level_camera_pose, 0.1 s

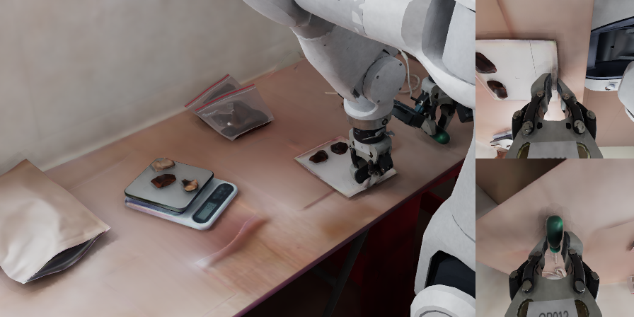R 406 713 1160, 1 100 -5, -95 -1 -30, 27. L 248 715 984, 17 98 13, 57 1 -82, 8. Camera 732, 0 56 83, 100 0 0
R602678540501600495405499470027 L562679496517598513557501418008

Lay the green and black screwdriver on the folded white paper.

R601675540501600495405499470019 L562677496517598513557501418000
